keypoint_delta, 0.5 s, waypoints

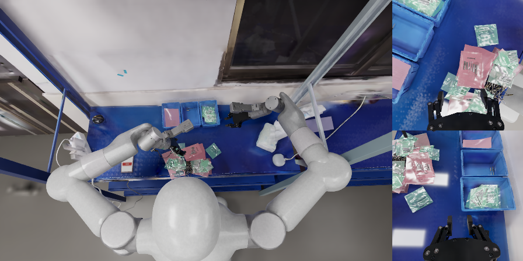R 159 1051 457, -71 71 0, -10 -10 99, 28. L -82 1064 334, 37 91 18, 55 -5 -84, 71. Camera 1163, 0 93 36, 100 0 0

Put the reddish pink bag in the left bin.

R499501500501499504501500495 L562521527470504449491519459
